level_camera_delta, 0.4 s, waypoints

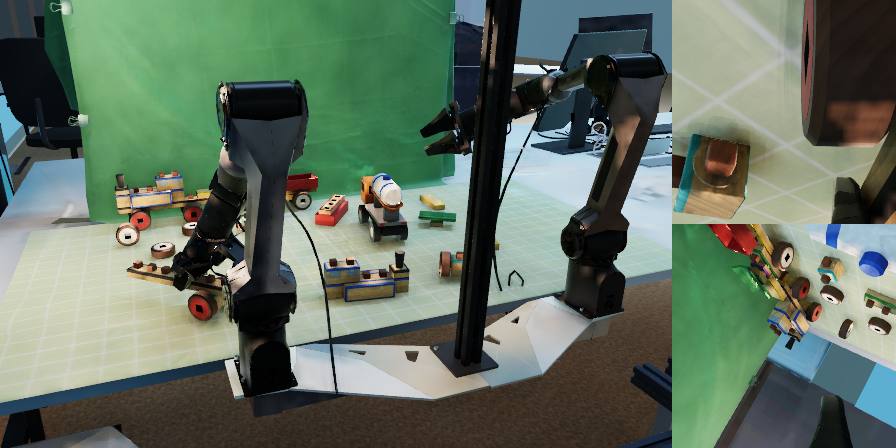R 204 259 1166, -85 46 24, 3 50 -86, 51. L -263 446 872, -46 87 19, -39 0 -92, 31. Camera 499, 0 36 93, 100 0 0

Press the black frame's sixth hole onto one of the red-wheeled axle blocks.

R500500500500500500501 L504512490497499498488
